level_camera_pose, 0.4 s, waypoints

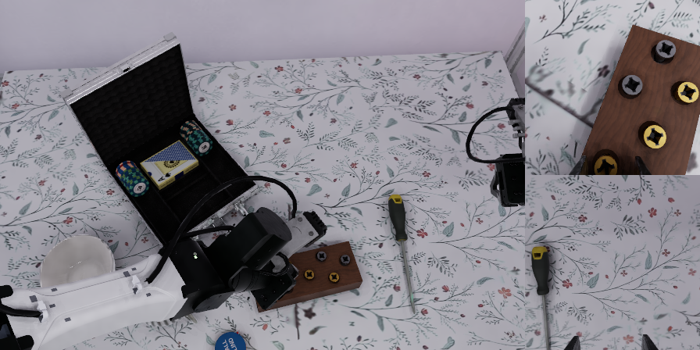R 350 636 338, -1 94 33, 100 0 4, 44. L 22 756 262, 50 80 33, 55 -1 -83, 31. Camera 811, -2 87 50, 100 2 0
R588659334499594533600500504044 L505689316550580533555499417031

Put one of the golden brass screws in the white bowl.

R588659334499594533600500504045 L506690316550580533556499417023
